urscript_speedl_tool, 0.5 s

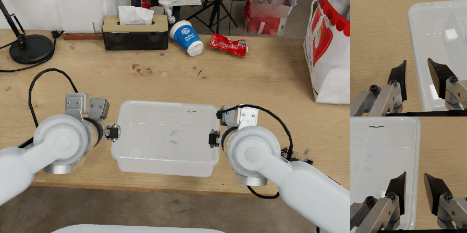R 125 757 593, -8 74 67, 100 9 1, 25. L -153 756 610, 16 74 65, 99 -9 -14, 27. Camera 865, 1 75 66, 100 -1 0

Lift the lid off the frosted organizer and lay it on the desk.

speedl(in_tool([-0.019, 0.001, 0.021, 0.00, 0.00, 0.00]), a=5) # right
rq_move(192) # right
speedl(in_tool([-0.018, -0.001, 0.019, 0.00, 0.00, 0.00]), a=5) # left
rq_move(191) # left
